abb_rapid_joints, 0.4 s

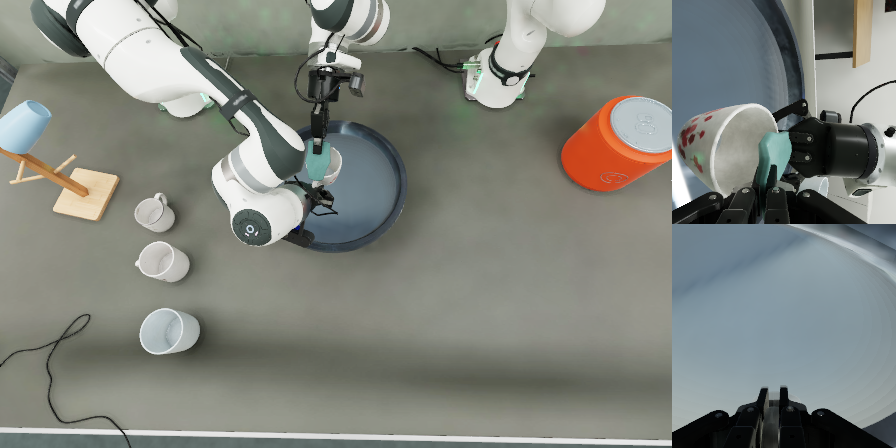R joints 22 40 17 -85 23 102 52, 412 -46 143, -58 23 -78, -38 -93 1, 13. L joints -55 14 -16 -121 85 129 146, 351 -40 233, 83 -14 -54, 53 -7 84, 7. Camera 799 40 936, -34 -5 -94, 0 100 -5
T_ROB_R: MoveAbsJ [22.2,40.2,16.8,-85.0,22.7,102.0,52.0], vmax, fine, tool0;
T_ROB_R: g_MoveTo 13.0;
T_ROB_L: MoveAbsJ [-55.4,13.6,-16.5,-121.2,84.7,129.0,146.4], vmax, fine, tool0;
T_ROB_L: g_MoveTo 7.0;

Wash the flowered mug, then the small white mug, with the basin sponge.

T_ROB_R: MoveAbsJ [22.1,39.7,16.9,-85.6,22.9,101.9,52.0], vmax, fine, tool0;
T_ROB_R: g_MoveTo 0.0;
T_ROB_L: MoveAbsJ [-54.8,5.0,-16.8,-131.1,83.1,130.7,145.5], vmax, fine, tool0;
T_ROB_L: g_MoveTo 0.0;
